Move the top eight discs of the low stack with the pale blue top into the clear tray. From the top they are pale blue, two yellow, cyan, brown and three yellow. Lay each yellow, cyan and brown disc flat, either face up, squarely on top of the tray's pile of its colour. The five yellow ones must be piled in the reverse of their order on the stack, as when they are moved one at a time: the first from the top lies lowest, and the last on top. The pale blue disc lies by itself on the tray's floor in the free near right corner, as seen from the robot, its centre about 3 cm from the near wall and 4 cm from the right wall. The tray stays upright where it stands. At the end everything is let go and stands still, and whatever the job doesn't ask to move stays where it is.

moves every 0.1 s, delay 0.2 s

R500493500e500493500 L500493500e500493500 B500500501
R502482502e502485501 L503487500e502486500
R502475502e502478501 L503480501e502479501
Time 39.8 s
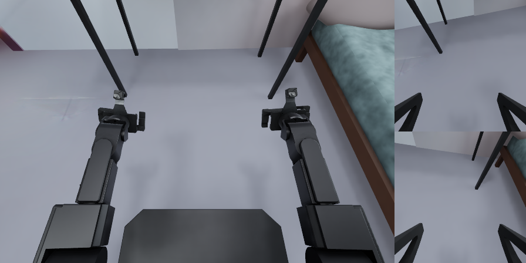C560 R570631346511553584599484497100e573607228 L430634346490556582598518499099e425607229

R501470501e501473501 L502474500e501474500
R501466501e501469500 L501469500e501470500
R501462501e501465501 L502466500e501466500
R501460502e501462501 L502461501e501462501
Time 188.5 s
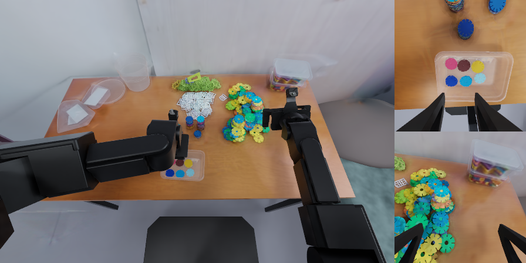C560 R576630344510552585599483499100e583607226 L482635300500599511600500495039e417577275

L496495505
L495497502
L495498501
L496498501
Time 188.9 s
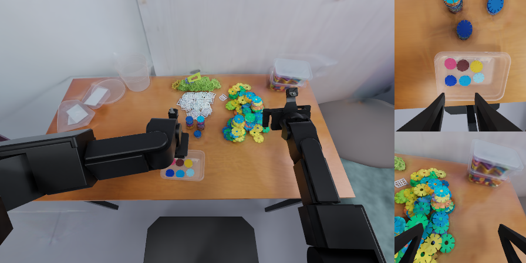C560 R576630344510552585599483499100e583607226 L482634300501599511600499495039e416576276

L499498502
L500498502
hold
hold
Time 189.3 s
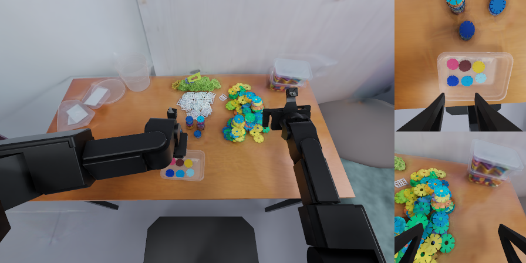C560 R576630344510552585599483499100e583607226 L482634301501599511600500494039e416576276

hold
hold
hold
hold
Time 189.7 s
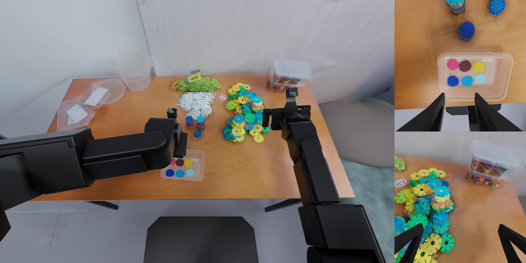C560 R576630344510552585599483499100e583607226 L482634301501599511600500494039e416576276

hold
hold
hold
hold
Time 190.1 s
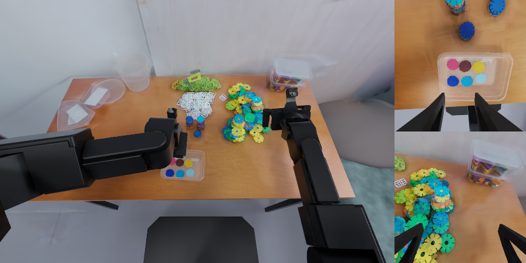C560 R576630344510552585599483499100e583607226 L482634301500599511600500494039e416575276

hold
hold
hold
hold
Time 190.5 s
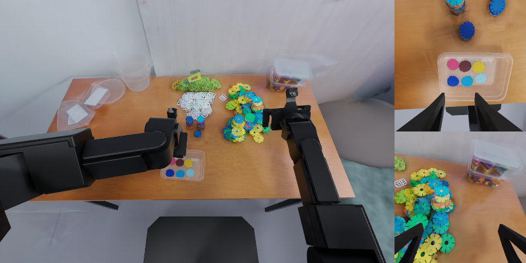C560 R576630344510552585599483499100e583607226 L482634301500599511600500494039e416575276

done
